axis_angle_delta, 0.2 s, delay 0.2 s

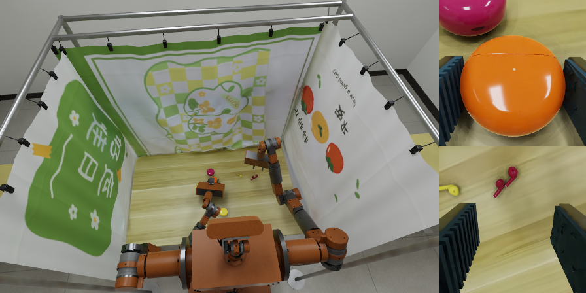R 499 -211 185, 13 -8 -99, -35 -94 3, 40. L 512 52 19, 74 -17 -65, -20 -98 3, 48. Camera -118 41 1395, 54 -3 -84, -8 -100 -2

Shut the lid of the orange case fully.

right position: 0.0 0.0 0.0; gripper: 4.0
left gripper: 6.2
